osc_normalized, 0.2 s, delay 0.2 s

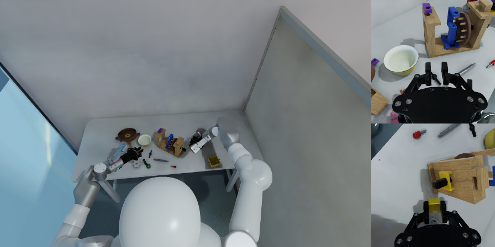R 591 -123 106, 8 55 -83, 60 64 48, 19. L 556 193 133, 69 -66 -29, -69 -73 1, 15. Camera -57 -51 1142, 63 -3 -78, -3 -100 1

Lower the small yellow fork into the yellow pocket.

[0.010, 0.058, 0.033, 0.215, 0.165, -0.251, 1.00, 0.000, 0.000, 0.000, 0.000, 0.000, 0.000, 0.60]
